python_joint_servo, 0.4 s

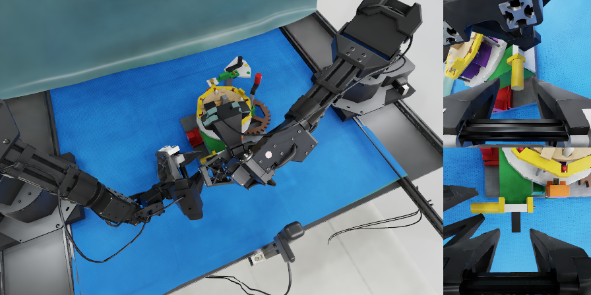R joints 24 40 -27 -26 88 115, -115 16 104, 49 -1 -87, 2 -100 2, 35. L joints -36 19 47 109 59 -108, -82 71 77, 39 -86 -34, -71 -4 -71, 37. Camera -331 135 646, 42 -20 -89, -39 -92 2
right.servo_j([0.413, 0.692, -0.472, -0.462, 1.543, 2.011])
right.gripper.move(0.035)
left.servo_j([-0.637, 0.340, 0.826, 1.909, 1.033, -1.882])
left.gripper.move(0.037)

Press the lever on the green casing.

right.gripper.move(0.037)
left.servo_j([-0.806, 0.181, 0.875, 1.703, 1.101, -1.751])
left.gripper.move(0.038)
